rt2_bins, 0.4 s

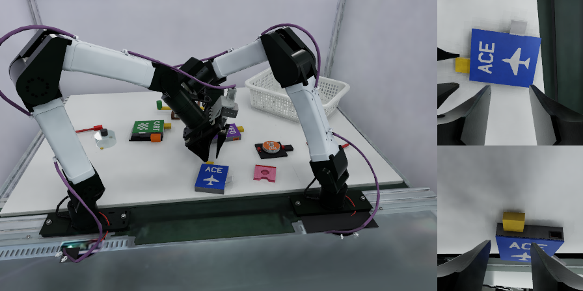R 214 -12 43, -17 6 -98, -27 -96 -1, 45. L 126 2 110, -7 -59 -80, -100 9 2, 46. Camera -575 52 607, 82 -9 -56, -11 -99 0

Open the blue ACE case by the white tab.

0 128 128 127 128 129 128 126 122 110 112 126 125 118 127
